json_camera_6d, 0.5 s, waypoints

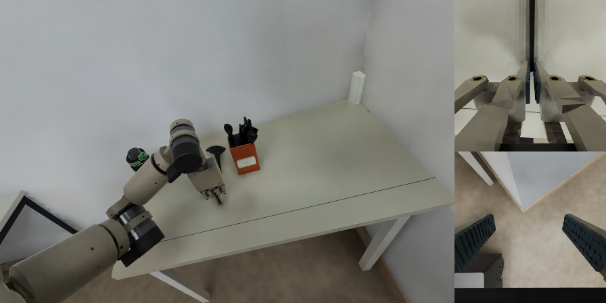R 662 537 433, 44 32 84, 83 20 -51, 76. L -26 160 716, 25 67 70, 95 -31 -4, 4. Base. Head 32 50. Camera 624, -25 -67 -70
{"right": {"position": [0.662, 0.537, 0.433], "rotation": [0.330, -0.926, 0.181, 0.835, 0.197, -0.514], "gripper": 0.076}, "left": {"position": [-0.026, 0.160, 0.716], "rotation": [-0.188, -0.679, 0.709, 0.950, -0.309, -0.044], "gripper": 0.004}, "base": [0.000, 0.000, 0.000], "head": [0.560, 0.870]}

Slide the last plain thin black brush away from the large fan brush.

{"right": {"position": [0.662, 0.537, 0.433], "rotation": [0.330, -0.926, 0.181, 0.835, 0.197, -0.514], "gripper": 0.076}, "left": {"position": [-0.021, 0.213, 0.669], "rotation": [-0.183, -0.678, 0.712, 0.951, -0.305, -0.045], "gripper": 0.020}, "base": [0.000, 0.000, 0.001], "head": [0.560, 0.869]}
